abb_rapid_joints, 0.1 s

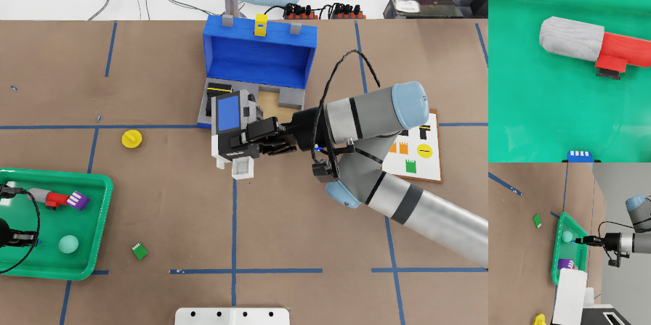R joints 40 -55 79 4 130 -79, 430 -18 251, -8 92 -40, -11 39 92, 61. L joints -29 -73 -114 -125 -110 -70, 271 497 42, 0 0 -100, 0 -100 0, 26. Camera 186 -24 821, 35 0 -94, 0 -100 0
T_ROB_R: MoveAbsJ [39.9,-55.2,79.3,3.8,129.5,-78.8], vmax, fine, tool0;
T_ROB_R: g_MoveTo 61.4;
T_ROB_L: MoveAbsJ [-28.9,-72.9,-114.3,-124.9,-110.2,-70.3], vmax, fine, tool0;
T_ROB_L: g_MoveTo 25.6;

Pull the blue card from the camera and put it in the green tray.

T_ROB_R: MoveAbsJ [39.9,-55.3,79.3,3.9,129.5,-78.6], vmax, fine, tool0;
T_ROB_R: g_MoveTo 20.7;
T_ROB_L: MoveAbsJ [-28.8,-72.9,-114.3,-125.1,-110.2,-70.4], vmax, fine, tool0;
T_ROB_L: g_MoveTo 4.2;
